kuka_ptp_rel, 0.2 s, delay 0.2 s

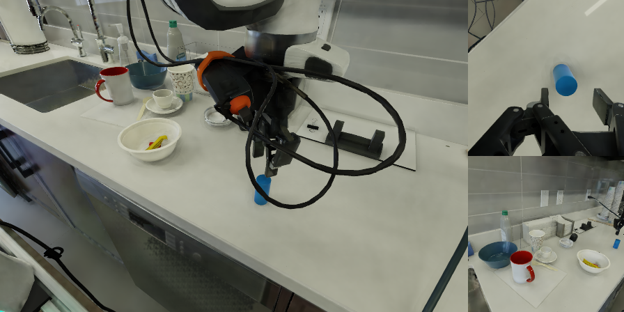R joints -8 0 -30 -138 0 138 3, 386 -298 108, 0 0 -100, 64 77 0, 48. Camera 76 -417 383, 67 39 -63, 51 -86 1

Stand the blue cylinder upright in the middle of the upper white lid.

PTP_REL {A1 -0.01, A2 3.58, A3 0.25, A4 -0.22, A5 2.98, A6 3.18, A7 -2.10}
GRIP(47.6)
